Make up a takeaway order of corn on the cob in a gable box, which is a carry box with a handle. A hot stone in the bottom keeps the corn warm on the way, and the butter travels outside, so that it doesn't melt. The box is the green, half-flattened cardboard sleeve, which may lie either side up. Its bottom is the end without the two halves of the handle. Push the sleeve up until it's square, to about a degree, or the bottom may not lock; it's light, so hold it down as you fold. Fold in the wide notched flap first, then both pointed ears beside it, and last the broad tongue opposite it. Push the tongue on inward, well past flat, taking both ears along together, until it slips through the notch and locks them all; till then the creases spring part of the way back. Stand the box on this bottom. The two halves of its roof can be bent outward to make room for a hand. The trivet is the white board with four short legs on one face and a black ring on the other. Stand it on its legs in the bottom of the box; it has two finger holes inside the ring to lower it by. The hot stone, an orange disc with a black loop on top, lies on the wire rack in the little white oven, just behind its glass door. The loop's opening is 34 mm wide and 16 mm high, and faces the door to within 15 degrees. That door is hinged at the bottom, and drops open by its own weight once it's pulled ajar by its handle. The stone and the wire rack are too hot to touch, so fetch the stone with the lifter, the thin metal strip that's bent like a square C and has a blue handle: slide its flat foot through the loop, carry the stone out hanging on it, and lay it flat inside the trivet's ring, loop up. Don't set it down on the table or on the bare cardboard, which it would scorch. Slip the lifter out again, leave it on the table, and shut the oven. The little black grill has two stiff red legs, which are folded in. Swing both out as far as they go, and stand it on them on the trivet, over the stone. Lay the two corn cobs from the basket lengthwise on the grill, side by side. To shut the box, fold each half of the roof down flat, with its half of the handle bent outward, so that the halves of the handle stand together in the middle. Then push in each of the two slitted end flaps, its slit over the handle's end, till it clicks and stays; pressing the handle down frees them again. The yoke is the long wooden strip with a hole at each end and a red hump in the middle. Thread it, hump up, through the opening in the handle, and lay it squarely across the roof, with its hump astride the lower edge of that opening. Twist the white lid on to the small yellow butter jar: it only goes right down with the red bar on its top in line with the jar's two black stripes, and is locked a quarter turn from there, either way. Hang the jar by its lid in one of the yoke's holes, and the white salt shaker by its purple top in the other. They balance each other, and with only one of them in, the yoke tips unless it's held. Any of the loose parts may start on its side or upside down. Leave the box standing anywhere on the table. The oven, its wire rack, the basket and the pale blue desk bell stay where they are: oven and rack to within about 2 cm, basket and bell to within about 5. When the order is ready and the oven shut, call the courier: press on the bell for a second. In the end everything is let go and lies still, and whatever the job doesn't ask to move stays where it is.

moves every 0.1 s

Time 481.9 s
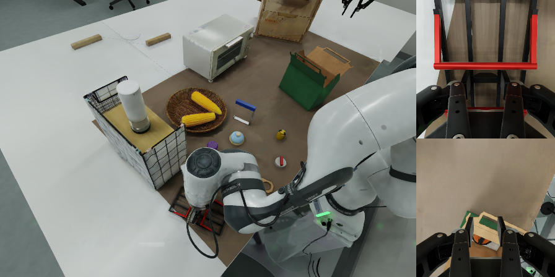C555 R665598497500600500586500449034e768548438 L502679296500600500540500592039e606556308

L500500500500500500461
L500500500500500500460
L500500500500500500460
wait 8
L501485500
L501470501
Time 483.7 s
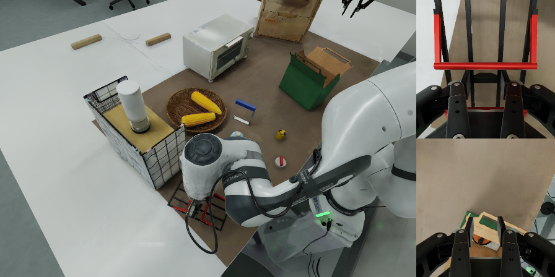C555 R665598497500600500586500449034e768548438 L503667299501600501540499591039e611554310

L524471525508501496490
L527474529509501496490
L530477534510502495490
L535478540512503494490
L530481533510503496490
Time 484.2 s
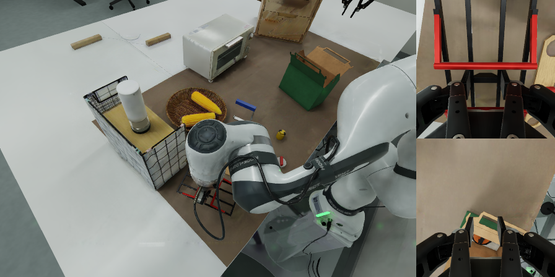C555 R665598497500600500586500449034e768548438 L510660308508599509539489591039e617552311

L532480534510504496490
L535480535511504496490
L539478540513504495490
L533481533511504497490
L533480533511504497490
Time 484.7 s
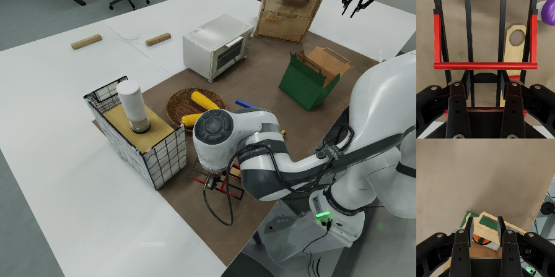C555 R665598497500600500586500449034e768548438 L518655320514597519540477589039e622550313

L535479535511504496490
L538478540512504495490
L532481533510503497490
L532481534511503497490
L534480535511503496490
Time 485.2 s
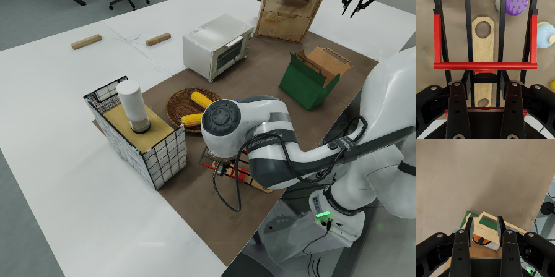C555 R665598497500600500586500449034e768548438 L526650331520594528539466586039e627549314

L538478539513504495490
L531482532510503497490
R495500495496501503500 L532481533511503497490
R491500491491501506500 L534480535511503497490
R486500486487501509500 L537478540513503496490
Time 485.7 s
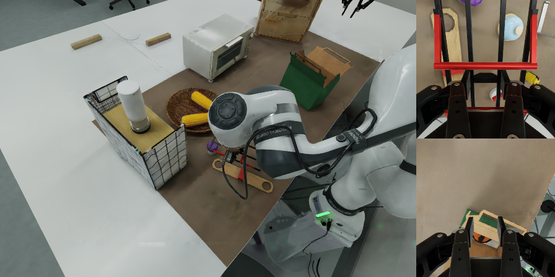C555 R664598496498600498586500449034e768548439 L535645342526589537538455581039e632549314

R488500489488501508500 L531481532510503497490
R486500489488501509500 L532481532511503497490
R484500487486500510500 L534480534511502496490
R481501485485500512500 L537478539513502496490
R483501489488500510500 L531482531510502497490
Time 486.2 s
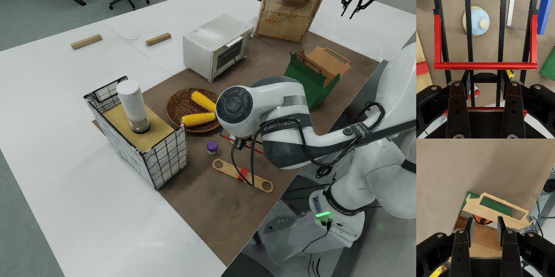C555 R661597491489598483585500447034e768548439 L544639354533583545537445575039e636548315

R482501489488500511500 L532481532510502497490
R480500488487500512500 L533480534511502496490
R478500486485500513500 L536478539512501495490
R482500489488500510500 L530482532510501497490
R482501489488500511500 L531481532510501496490
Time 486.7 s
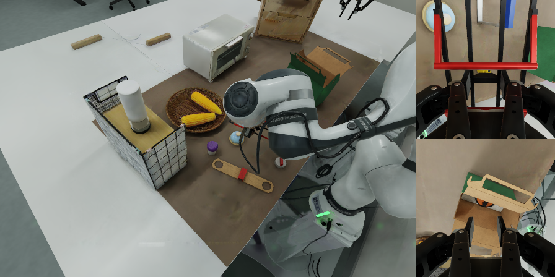C555 R657597487479593470584501446034e769548440 L552634365538576552536436567039e640548315

R480500487487501512500 L533479534510500496490
R478500485485501513500 L536477538511500495490
R482500489488501510500 L531481531509500496490
R482500489488501510500 L532481531509500495490
R480499488487501511500 L533480533510500495490
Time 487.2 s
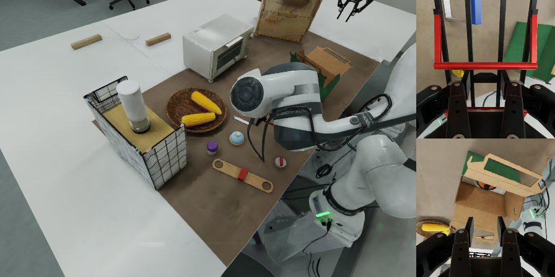C555 R652597483470586458583501444034e769547441 L561629376543568559533427560039e644548315

R478499486486501513500 L535478537511500494490
R482499490489501511500 L529481530509499496490
R482500490488501511500 L530481531509499495490
R481499488487502511500 L532479532510500495490
R479498487485502512500 L536477537511500494490
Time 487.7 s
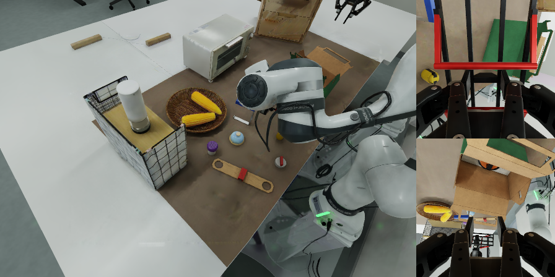C555 R648597478461575446582502443034e770547441 L569624387548559565529420552039e647548315

R482499490488502510500 L530481529509500495490
R482499491488502510500 L530481530509499495490
R481498489487502511500 L531479531510499495490
R480498488486502512500 L534477535511499494490
R483499491489502510500 L529481528508500495490
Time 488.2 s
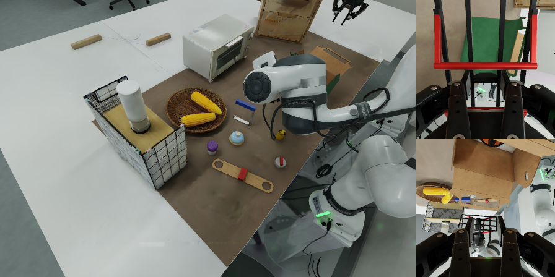C555 R644596474453562437581502442034e770547443 L578618399553549569525413542039e649548315

R483499491488502510500 L530481528508500495490
R481498490487502511500 L530480530509500495490
R480498489485503512500 L533477535511499494490
R483499493488503510500 L528481527509499495490
R483500493488503509500 L529482527509499495490
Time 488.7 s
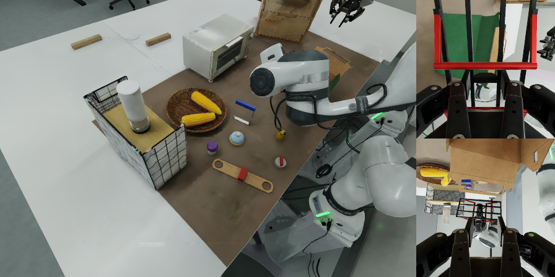C555 R639596470446547430580502440034e769547444 L587613410557539572520408533039e651549314

R482498491487503510500 L529481529509499495490
R480497489486503511500 L531478534510499494490
R483499493489503509500 L526483527508499495490
R483500493488503509500 L525483527508498495490
R482499493487503510500 L525482529509498495490
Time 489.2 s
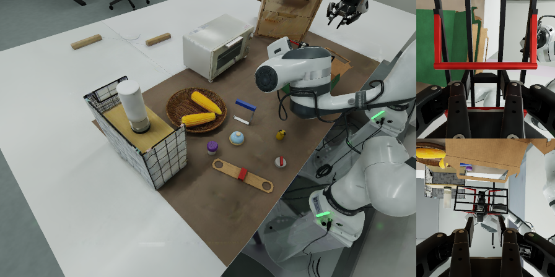C555 R635595465441531425579502439034e768547446 L596607421562527574515404524039e652549314

R481498491485503511500 L528480534510498494490
R484500493488503508500 L522485527508497496490
R483500491488503508500 L522486528508497496490
R482498489487503509500 L522485530509497496490
R479497486485503510500 L525482534510498495490
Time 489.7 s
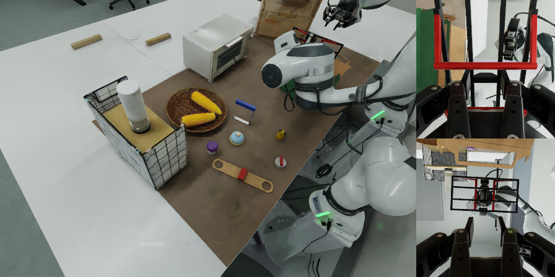C555 R630595461437514423577501437034e766547448 L605601432564516575508401514039e652549314

R483499489488502508500 L520487528508498497490
R483500488491501506500 L520488528509498497490
R484499489493501504500 L517488528509498496490
R484497488494501504500 L516488528509498496490
R484498488495501503500 L514490527509498497490
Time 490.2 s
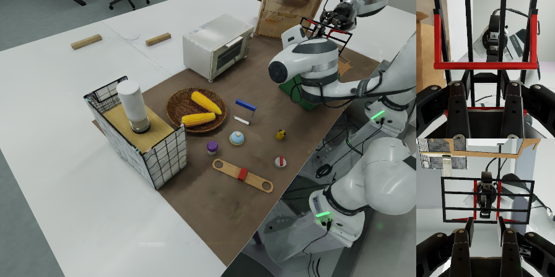C555 R626594456436503423577501436034e764547450 L614596441565506575501400507039e652549315

R485499490496501502500 L511492523508498498490
R484500491497502501500 L504494517506498500490
R484501492498502501500 L499496512505497501490
R483501493 L496496509504497501490
R483500493 L496497507504497501490
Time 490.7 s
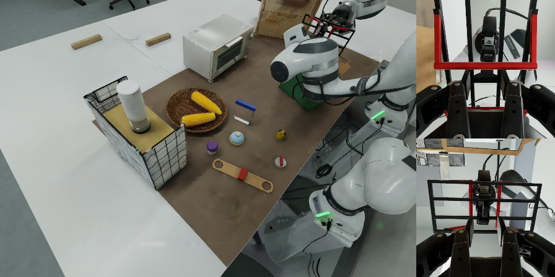C555 R624594452437502422578501437034e763547450 L617595444566502575499400503039e651549315

R482500494 L496497507504497501490
R482500495 L496497507504497501490
R482500495 L497498507504497502490
R483500497 L497498506504497502490
R485499499 L497498506503497502490
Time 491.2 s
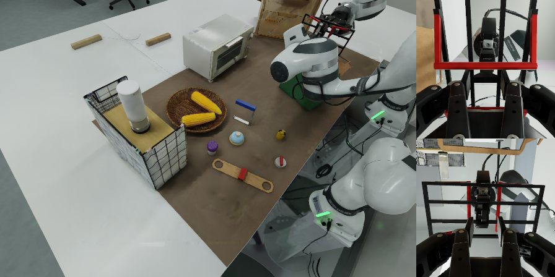C555 R622595450437502422578501437034e762547450 L617595444566502575499400503039e651549315

R486499501498502500500 L497498506503497501490
R487499502498502500500 L497498506503497501490
R488499502498502500500 L497498506503497501490
R488499502498502500500 L497498506503497501490
R488499502498502500500 L497498506503497501490
R488499502498502500500 L498498505503498501490
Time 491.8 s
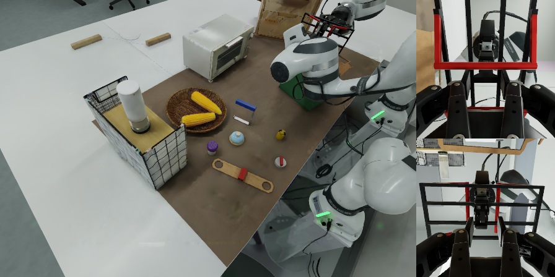C555 R621594450437502423577501437034e762547450 L616595445565501576500400502039e651549316

R488499502498502500500 L499499503
R490500501
R493500500 L498500500
R496500500 L498501500
hold
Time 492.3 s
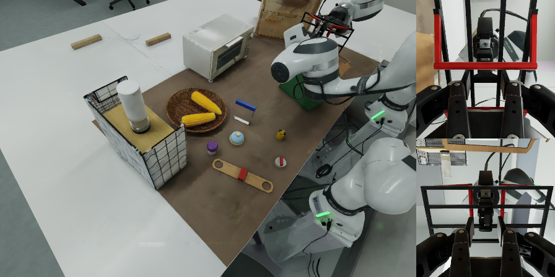C555 R619595450436500423577500436034e760547451 L616594446564500577500400500039e651549316

hold
hold
hold
hold
hold
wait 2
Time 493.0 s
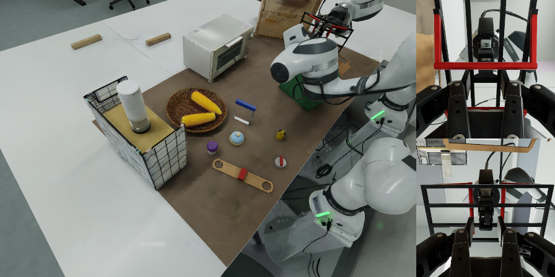C555 R619594450436500423577500436034e760547451 L616595446564500577500400500039e651549316

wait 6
R497500495
R494500490
R492500487
R491501487
R491501489
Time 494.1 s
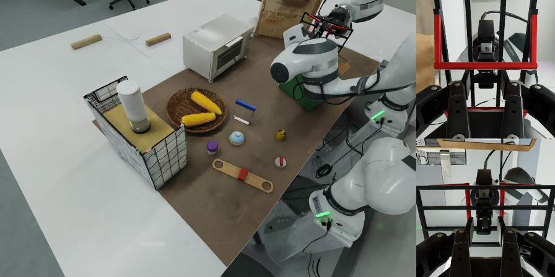C555 R617594446435500424576499435034e760547451 L616595446564500577500400500039e651549316

R492501493
R492501494
R492501495
R491501494
R491501493
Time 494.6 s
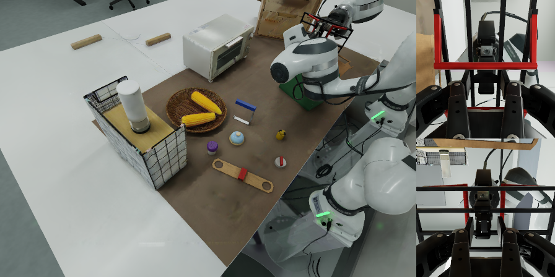C555 R615594444435501424576499435034e760547451 L616595446564500577500400500039e651549316

R493501495
R494501497
R496501498
R496501499
R496501499
R496501499
R496501499
R497501499
R497501499
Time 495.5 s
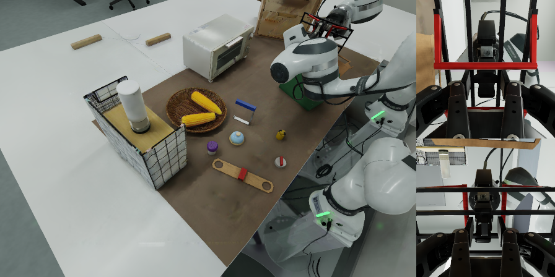C555 R614594443436501424576499436034e759547451 L616595446564500577500400500039e651549316

R498501500
hold
R499500501500500501466
R500500501500500501466
R500500501500500501467
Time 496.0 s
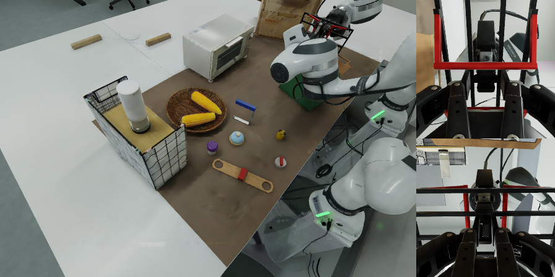C555 R613594443436500424576499436013e758548451 L616595446564500577500400500039e651549316

R500500501500500501483
R500500501500500501491
R500500501500500501491
R500500501500500501492
hold
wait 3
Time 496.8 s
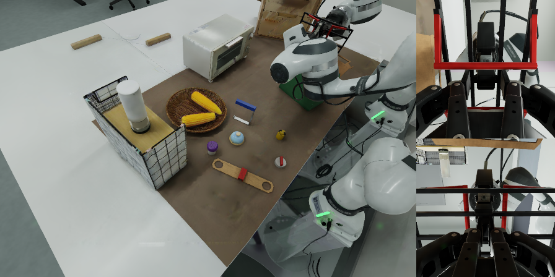C555 R613594443436500424576500436009e758548451 L616595446564500577500400500039e651549316

hold
hold
hold
hold
hold
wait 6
